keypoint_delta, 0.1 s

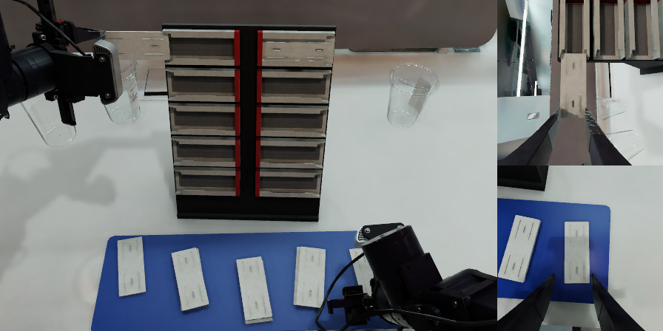R 186 682 319, -4 87 49, 100 -1 9, 51. L -212 417 568, 49 30 82, -1 94 -34, 38. Camera 708, 0 77 64, 100 1 0

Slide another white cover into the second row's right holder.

R502503499495499499504499500 L502500501502490502502511495
